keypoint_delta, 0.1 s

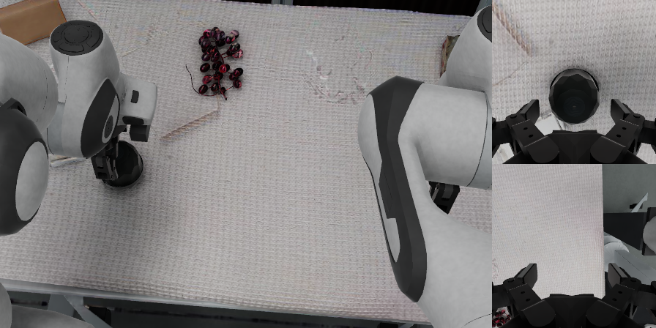R 253 917 434, -1 100 -2, -17 -2 -99, 85. L -222 1142 589, 0 100 -1, -10 -1 -100, 85. Camera 1222, 0 90 44, 100 0 0

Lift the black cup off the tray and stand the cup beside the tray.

L500516500500501501500501501
